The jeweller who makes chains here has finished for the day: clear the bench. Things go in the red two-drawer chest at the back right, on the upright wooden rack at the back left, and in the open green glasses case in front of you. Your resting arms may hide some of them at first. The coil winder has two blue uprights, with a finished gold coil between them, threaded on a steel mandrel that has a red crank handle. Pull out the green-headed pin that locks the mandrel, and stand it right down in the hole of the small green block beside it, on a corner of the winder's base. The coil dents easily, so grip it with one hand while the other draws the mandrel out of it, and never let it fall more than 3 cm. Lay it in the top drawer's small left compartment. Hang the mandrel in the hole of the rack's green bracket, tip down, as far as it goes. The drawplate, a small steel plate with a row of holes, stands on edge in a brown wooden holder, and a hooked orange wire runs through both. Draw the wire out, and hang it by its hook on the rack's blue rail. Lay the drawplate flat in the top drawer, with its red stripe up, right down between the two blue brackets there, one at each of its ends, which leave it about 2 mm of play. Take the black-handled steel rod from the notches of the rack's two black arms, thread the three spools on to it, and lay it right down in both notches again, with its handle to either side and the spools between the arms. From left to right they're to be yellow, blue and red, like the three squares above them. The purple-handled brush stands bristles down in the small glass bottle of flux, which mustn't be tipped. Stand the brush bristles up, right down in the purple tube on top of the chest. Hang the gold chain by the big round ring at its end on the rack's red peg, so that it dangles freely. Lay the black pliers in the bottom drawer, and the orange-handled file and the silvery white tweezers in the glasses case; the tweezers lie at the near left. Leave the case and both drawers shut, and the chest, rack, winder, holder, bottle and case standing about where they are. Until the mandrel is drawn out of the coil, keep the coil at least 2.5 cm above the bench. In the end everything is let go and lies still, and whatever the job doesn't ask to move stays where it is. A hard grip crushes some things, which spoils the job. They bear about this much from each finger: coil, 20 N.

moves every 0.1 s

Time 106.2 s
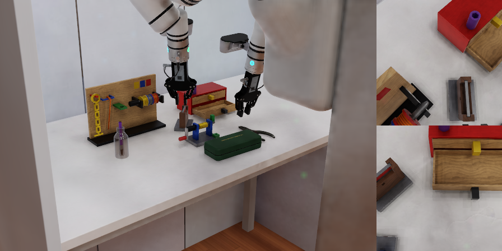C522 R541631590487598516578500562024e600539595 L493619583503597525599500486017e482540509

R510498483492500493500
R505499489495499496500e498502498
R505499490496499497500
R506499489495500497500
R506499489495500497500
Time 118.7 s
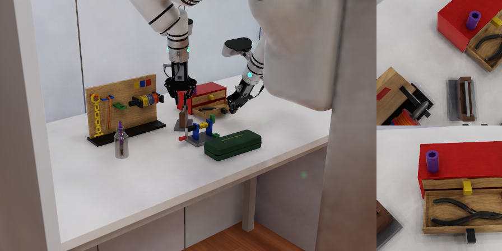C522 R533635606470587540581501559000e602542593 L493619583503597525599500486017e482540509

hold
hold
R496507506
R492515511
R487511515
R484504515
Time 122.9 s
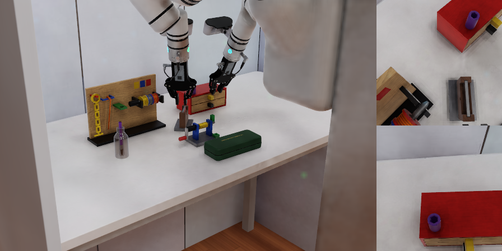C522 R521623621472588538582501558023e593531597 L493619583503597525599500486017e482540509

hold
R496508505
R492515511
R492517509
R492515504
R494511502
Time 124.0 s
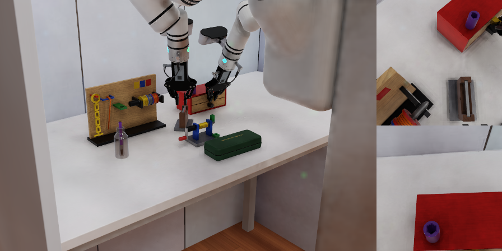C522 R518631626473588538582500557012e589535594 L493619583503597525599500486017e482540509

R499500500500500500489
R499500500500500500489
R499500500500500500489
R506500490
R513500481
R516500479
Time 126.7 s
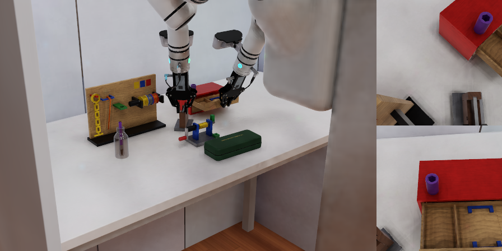C522 R528631612473588538582500557012e598539594 L494629590503597525599501486016e489539516

L503505502501500500491
L502503502501500500491
L500502500500500500488e499497502
L500501500499500500494e498496502
hold
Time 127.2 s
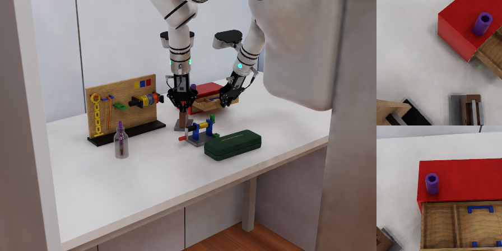C522 R528631612473588538582500557012e598539594 L495629591503597526599500486005e490539517

hold
hold
R500500500500500500514 L499493500
R500500500500500500513 L498484501
R502486494502497500522 L497479502
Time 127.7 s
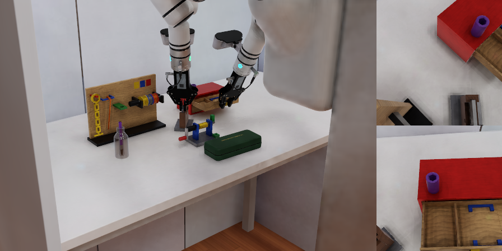C522 R528630611473588538581500558024e598538595 L495626591503597525599500485005e488538517

R505471490503493500514 L498478502
R501475493505487500508 L503476499501503497496
R498486501508484500500 L507475496501507495496
R496491501508483501500 L510479491501510492496
R494491499507483501500 L512482488500512490496
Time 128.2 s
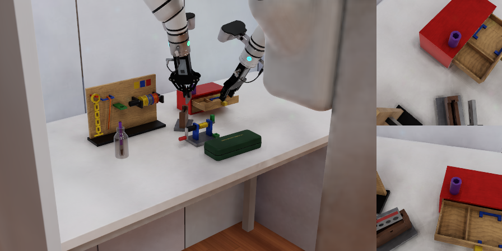C522 R528622607463585538564494576035e603534598 L499615588515596525596493473005e483535515

R495491500508483501500 L514483487500513489496
R495491499509482501500e513498503 L515483488500513489496
R496492498509483501500e513499502 L515484487500512489496
R496492497508484501500 L515483488500513489496
R496492496509483500500 L516482489501513488496
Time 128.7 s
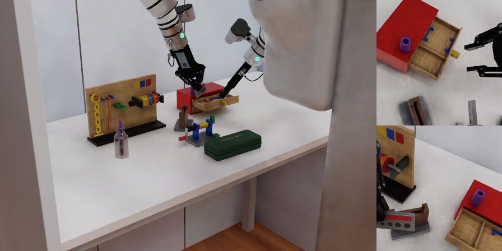C522 R526619605452580537541483590035e608532600 L506608581536592518584477451005e480532513

R496491497510483501500 L517481489501513488496
R497491495511484501500e519508497 L510488494500507493496
R498491495511484501500e522512495 L503494500
R498493493510485501500 L501498502
R498493493510485501500 L501498502
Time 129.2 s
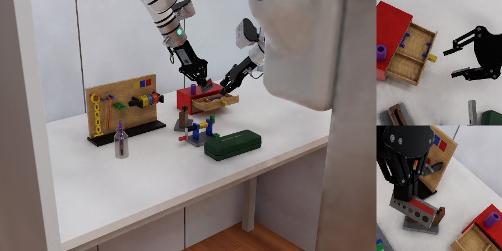C522 R524613602440572535508462592035e619538595 L510604578547587514575469442005e481530515

R500494492509487503500e556573425 L501498502
R503498489508489503500e542556428 L500498502
R502497489509489503500e527533445
R499494490510488503500
R498493493511488502500
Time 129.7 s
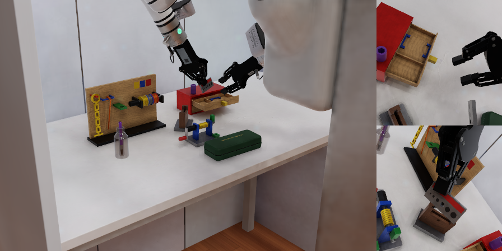C522 R524611597429563531487445582035e636557571 L510604579547587514575469442005e481530515

R499492494512488502500
R499492494513488503500e513503481
R499492494513488503500
R500493493513488502500
R501493492515488502500
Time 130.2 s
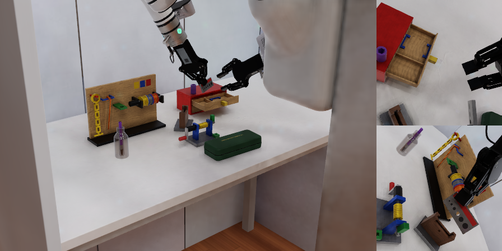C522 R523606593420553528472426561035e642557564 L510604579547587514575469442005e481530515

R502494492515489502500e511500484
R502494492514490502500
R502493490514490503500
R503494490515489503500
R503495491514491502500
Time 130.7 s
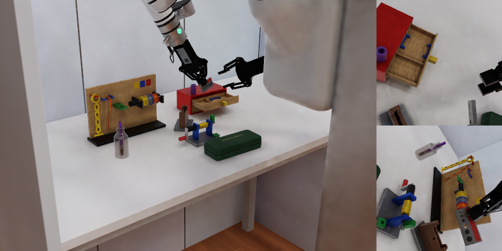C522 R523602588413542524466412533035e647556558 L510604579547587514575469442005e481530515

R503496492512492502500
R502497493509494502500
R502499497506497500500
R501499498505497500500
R501497497506496501500
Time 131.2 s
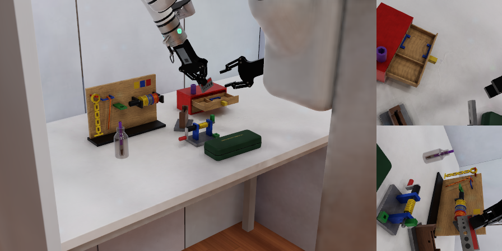C522 R524601585410538522466408518035e649555556 L510604579547587514575469442005e481530515

R501498496507496501500
R501498496506496501500
R502498496506496501500
R501499498505497500500
hold
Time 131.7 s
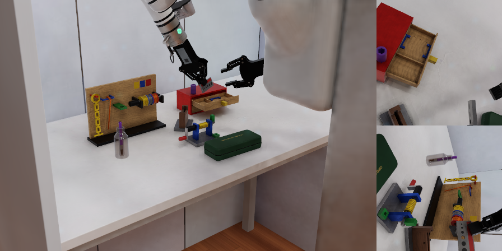C522 R524599583408534520466406508035e650554556 L510604579547587514575469442005e481530515

hold
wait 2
R492504497
R485506495
R482504494
R488501496
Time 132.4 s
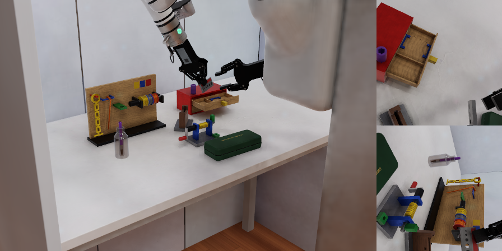C522 R519602582408535520466406507035e646557555 L510604579547587514575469442005e481530515

R490502499
R490503500
R490502501
R492501502
R493502502
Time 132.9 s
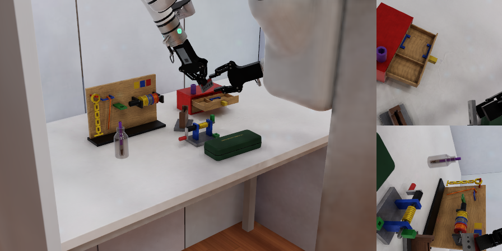C522 R515603581408535519466406507035e643559555 L510604579547587514575469442005e481530515

R495501502
R495500502
R495501503
R495500502499500501491e495504495
R497499501499500501491e497503494
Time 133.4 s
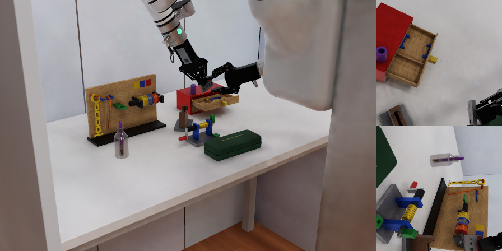C522 R513604582408535519465406505030e641561555 L510604579547587514575469442005e481530515

R498498501496502501468
R500500501498502501472
R500500501499501500475
R500500501500500500475
R500501501500500500475
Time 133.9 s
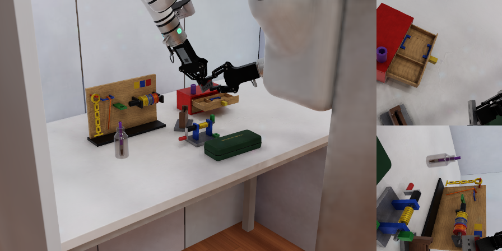C522 R513604582408534519466406507025e640561554 L510604579547587514576469442005e481530515

hold
hold
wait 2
L501500499500500500514
L501500499500500500510
L500501499500500500508
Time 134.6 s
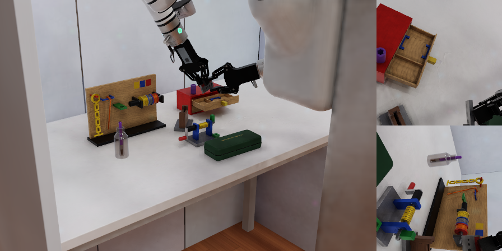C522 R513604582408535519466406507025e640561554 L510603579547587514575469442014e480530515

R500498500
R500498500
R500498500
L492488498
L484475495501499501500
L484477496
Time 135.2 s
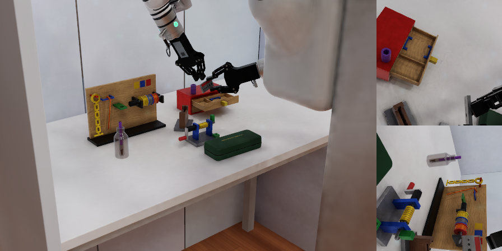C522 R513604582408535519466406507025e640561554 L506598578546587515576470442014e477529511

L481495492507495502500
L477509487511491504500
R501502505493505498490 L472517481513489504500
R503504510486509497490 L472518482513489504500
R503504511483510496490 L473518483513489504500
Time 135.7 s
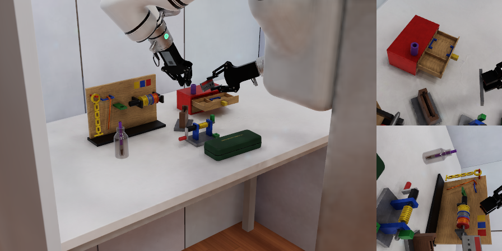C522 R514605585411540522465409522025e639562551 L495602572537584540585486449014e471541488

R503505511483510496490 L474517483513488505500
R503504511484510496490 L475517483513488504500
R503505511484511496490 L475517483513489504500
R503504511484511496490 L485511489507493502500
R502504510484511497490 L496504495502497500500
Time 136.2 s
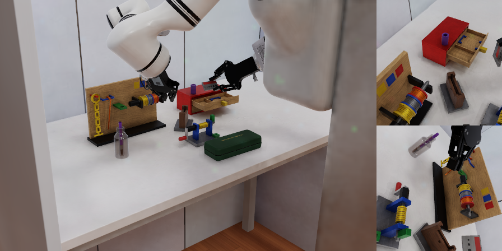C522 R516607591418552525466421551025e633565547 L485609565524577559593500462014e477551465

R502504511485511497490 L501498502
R502504510485512497490e484504508
R501503510486512496490e485503512
R502503512488511496490
R502503512487513497490
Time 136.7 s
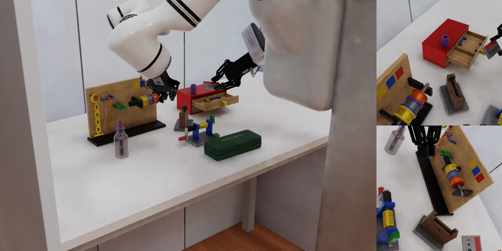C522 R519610598428564527479442579025e623568549 L485608566524577560593500462014e477551465

R502504510486513497490e483501513
R502504510487513496490e486499519
R504504513489513496490
R504504513489514496490
R502505510488514497490e484497517
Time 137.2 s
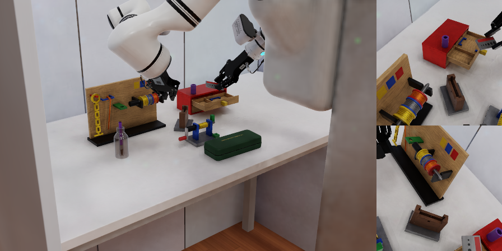C522 R520612603439574528500464593025e614568555 L485608566524577560593500462014e477551465

R501504510489515497490e486495521
R504504513490514496490
R504504513490515496490
R503504511490516497490
R501504509491516497490e487492520
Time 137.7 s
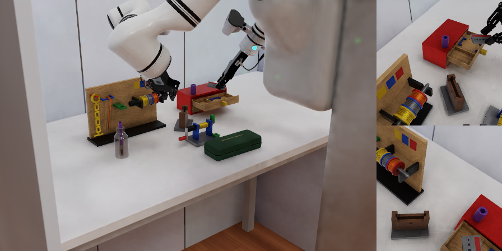C522 R522614609451582529527483595025e605566562 L485608566524577560593500462014e477551465

R502504510491516497490e489489525
R505503514493515496490
R505503514492516496490
R503504511492517497490
R502504510493517497490e487487519
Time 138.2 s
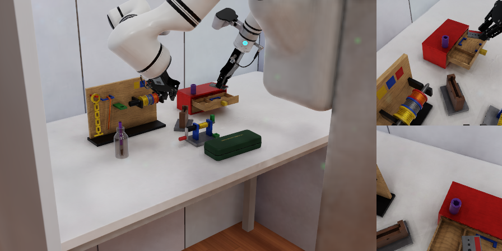C522 R524616615464589529555495583025e598561570 L485608566524577560593500462014e477551465

R503504510494517496490e489485522
R505502514495516496490
R505503514494517497490
R504504512494518497490
R502510510496513497490e490485516
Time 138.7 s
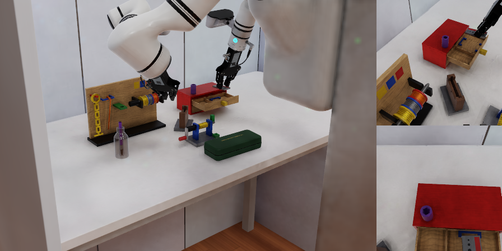C522 R526619621478593528578500563025e591555576 L485608566524577560593500462014e477551465

R499514507498507498490e497487516
R501514508498505498490
R501511506
R499509501
R500509499e506496508
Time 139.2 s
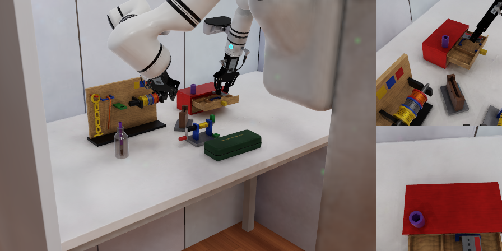C522 R526625623481594527582500558025e590552580 L485608566524577560593500462014e477551465

R501509499e507495510
R503506502
R502505503
R501506500
R501507499
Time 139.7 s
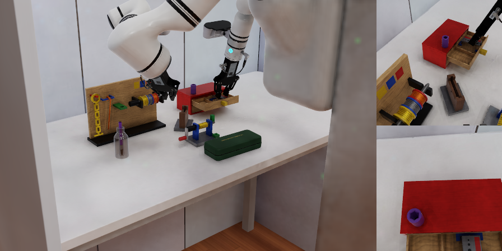C522 R526628623481594527582500557025e591550582 L485608566524577560593500462014e477551465

R501505499e504497505
R502503499e504497506
R502500502
R501500502
hold
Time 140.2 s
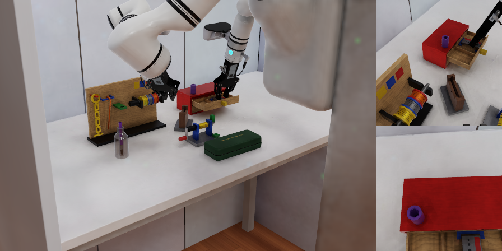C522 R526629623481595527582500558025e592550583 L485608566524577560593500462014e477552465

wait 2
R500501501501499500490
hold
R500502500
R500503500
R500504500
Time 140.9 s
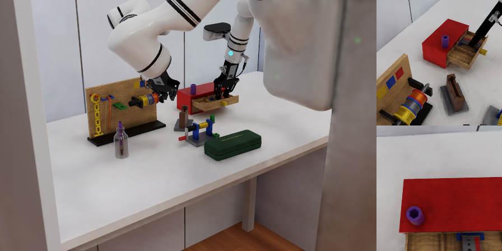C522 R526629624481594527581500558025e592550583 L485608566524577560593500462014e477552465

R500504500
R499503500e503497504
R499501501e503496505
R499500502501499502490
R499501501502500502490
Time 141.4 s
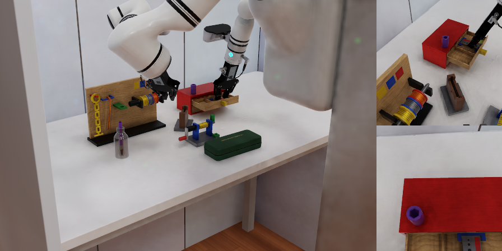C522 R526630624480594528581500558025e593549584 L485608566524577560593500462014e477552465

R501502500502500502490
R500501499503499502490
R500502499503500502490
R500502499
Re505499503
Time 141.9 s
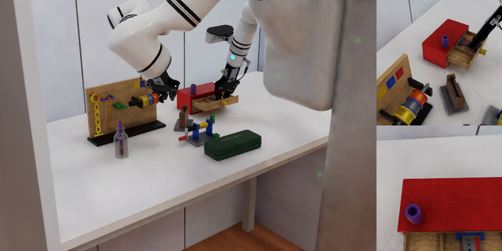C522 R526631624478592531581500558025e595552583 L485608566524577560593500462014e477552465

Re504498503
hold
hold
hold
hold
hold
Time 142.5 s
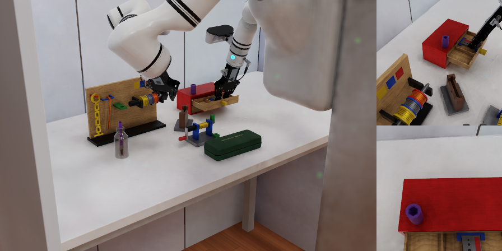C522 R526631624477592531581500559025e596551584 L485608566524577560593500462014e477551465

R500501500501500501514 L499508493502508498512
R500500500501500501511 L498517486504516497512
R504487496500500500509 L496521482504516495507
R506474491 L499519484505517495500
R503477481497501498500 L500516487504515495500
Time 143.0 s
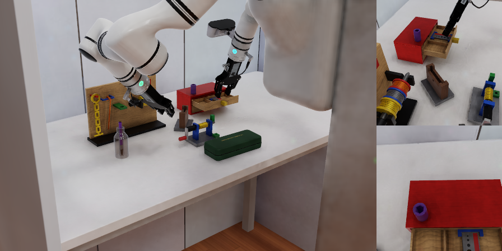C522 R527625621477592531581500558035e597551584 L484618558544571556578501438025e475550468

R501486471495501496500 L502513490504513495500
R496490468495500496500 L501509493504512497500
R493492467495500497485 L501504498501506498500
R493494465494500496485e482493499 L502498503
R492494462494500496490e481491499 L502498502
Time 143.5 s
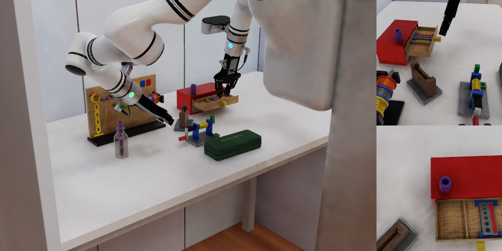C522 R525620604485596522582500557022e590548584 L484621555553567552570500428025e474548476

R493494464494500496500
R493494464494500496500
R493494463494500496500
R493494462494500496500
R493495463494500496500
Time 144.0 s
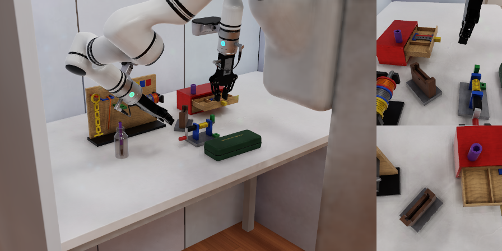C522 R522617587492599511583500557021e580545581 L484621555553567552570500428025e474548476

R493495466494500496500e482488496
R495497477496500498500e489488502
R496496484497499499500
R497497485498500498500
R497497484498500498500
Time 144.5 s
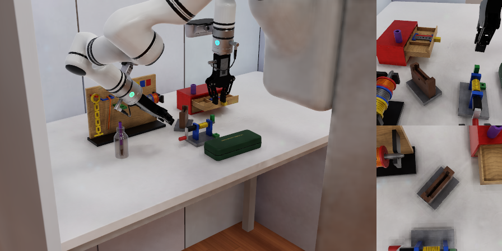C522 R520616575497600505582500557021e574541579 L484621555553567552570500428025e474548476

R497498485498500499500
R498499489498501499500e495491502
R498499490e495490504
R497498495499500500500
R498499496
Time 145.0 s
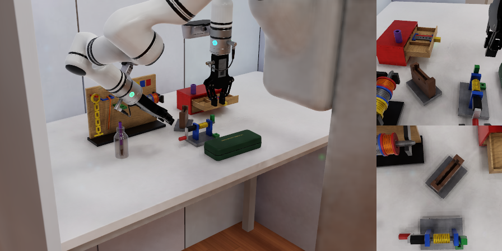C522 R519615570499600501583500556021e571538579 L484621555553567552570500428025e474548476

R499499495499500499500
R499499494
R499499494e497492503
R499500496e498492505
R498499500
